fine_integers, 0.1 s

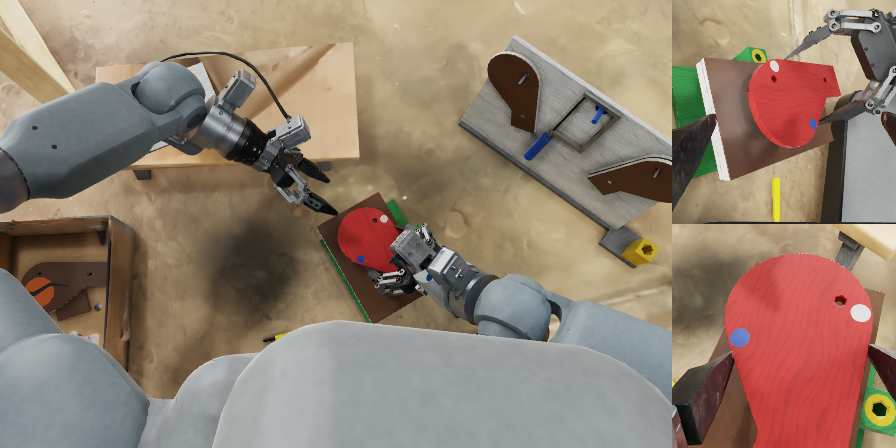R 273 -19 181, 37 56 -74, 84 -54 1, 86. L 335 70 248, -28 -81 -52, -68 -21 70, 100. Camera 103 41 1190, 20 2 -98, 11 -99 0
27308,-1904,18062,-23333,-12714,-8967,8623,33515,7033,24776,18840,-9647,1723,10045

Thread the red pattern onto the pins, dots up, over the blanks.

27408,-2068,17658,-23332,-12717,-8974,4568,33521,7047,24769,18838,-9645,1732,10136
